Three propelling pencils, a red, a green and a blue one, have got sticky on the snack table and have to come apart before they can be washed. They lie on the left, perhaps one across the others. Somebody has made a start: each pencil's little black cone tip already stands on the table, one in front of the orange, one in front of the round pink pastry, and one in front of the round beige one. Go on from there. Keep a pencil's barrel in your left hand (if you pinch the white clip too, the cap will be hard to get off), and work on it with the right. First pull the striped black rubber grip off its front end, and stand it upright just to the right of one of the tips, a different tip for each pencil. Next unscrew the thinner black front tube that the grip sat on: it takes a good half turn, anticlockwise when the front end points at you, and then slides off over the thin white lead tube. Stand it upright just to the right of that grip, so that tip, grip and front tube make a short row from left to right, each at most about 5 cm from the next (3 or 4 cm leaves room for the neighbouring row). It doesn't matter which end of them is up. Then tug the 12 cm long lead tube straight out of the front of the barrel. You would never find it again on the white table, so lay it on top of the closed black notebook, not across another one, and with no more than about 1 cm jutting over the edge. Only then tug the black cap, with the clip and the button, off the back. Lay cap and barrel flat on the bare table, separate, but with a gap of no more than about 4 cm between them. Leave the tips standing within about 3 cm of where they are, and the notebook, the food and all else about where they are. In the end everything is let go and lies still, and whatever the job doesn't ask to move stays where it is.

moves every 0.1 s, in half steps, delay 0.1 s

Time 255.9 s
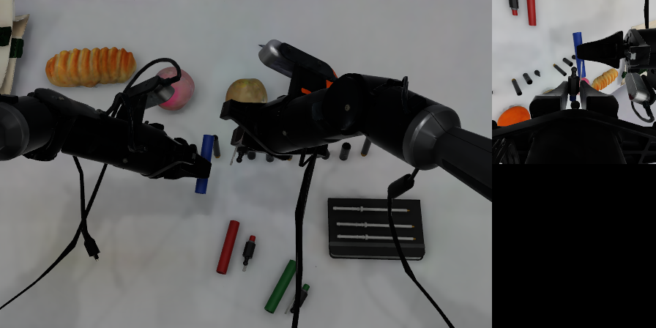C564 R496666340446581525418443509016 L481681337568573508429564530014

R462542450475500492490 L436516504492482512490
R459544447473502491490 L429516504491480514490
R454550440469504490490 L418518500488478516490
R467540453478502491490 L437512501492482512490
R470542448477502487490 L436514498491482514490
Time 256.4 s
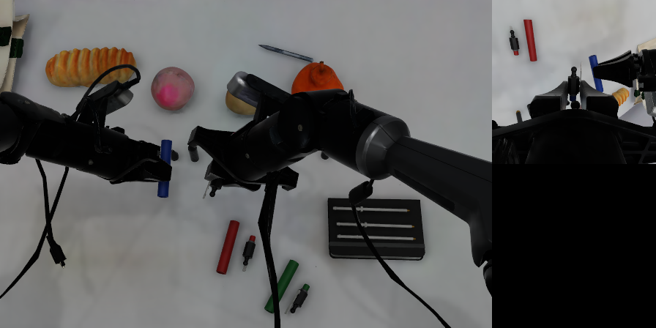C564 R488673330451586511416449520016 L467685337561579510421559514014

R470546443477504484490 L428516496491480514490
R466552437473506482490 L417518493489476517490
R468558429473508478490 L410520489489474517490
R470558425474508476490 L409518487488472516490
R475556428476510477490 L411518486488474516490
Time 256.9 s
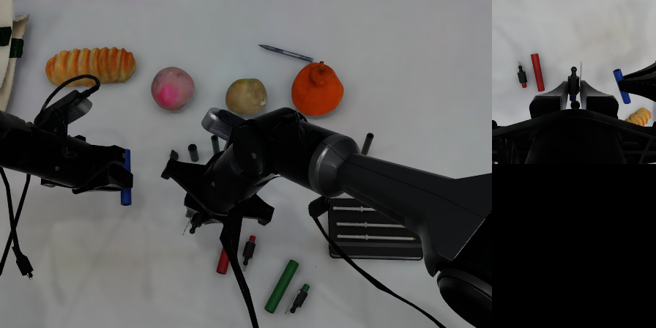C564 R481681319460592499413462531016 L452688335552584511415553498014

R480558426477512473490 L421514484490476515490
R484560423479514470490 L430512484491478514490
R488554434483512472490 L446508487495482511490
R492560434485514471490 L467504495498490508490
R496568436488514470490 L482500500499496506490
